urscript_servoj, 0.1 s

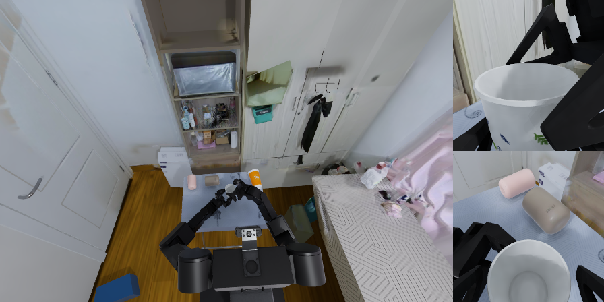R joints -26 5 23 -86 -28 32 50, 492 44 140, 46 75 -47, 85 -53 0, 87. L joints 27 -29 -53 78 36 -12 18, 492 50 98, 65 -76 8, -76 -65 0, 60. Camera -114 71 1222, 66 -1 -76, -4 -100 -2
servoj([-0.4591, 0.0879, 0.4060, -1.5069, -0.4826, 0.5510, 0.8719]) # right
rq_move(33) # right
servoj([0.4761, -0.4993, -0.9283, 1.3691, 0.6361, -0.2111, 0.3064]) # left
rq_move(101) # left

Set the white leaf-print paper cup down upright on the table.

servoj([-0.4641, 0.0770, 0.4139, -1.4945, -0.4634, 0.5475, 0.8555]) # right
rq_move(56) # right
rq_move(107) # left
